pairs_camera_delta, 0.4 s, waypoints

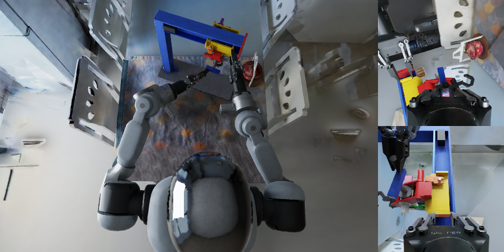R 166 -280 979, -15 -94 31, 0 -31 -95, 32. L 73 -224 1053, 79 -49 37, -32 18 93, 14. Camera 1217, -1 -31 -95

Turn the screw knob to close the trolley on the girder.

R: position x=+0 y=-1 z=+0 rotation rx=+0.0 ry=+0.1 rz=+0.0 grip=-32 | L: position x=+18 y=+2 z=-20 rotation rx=+0.3 ry=+0.5 rz=+0.1 grip=-14
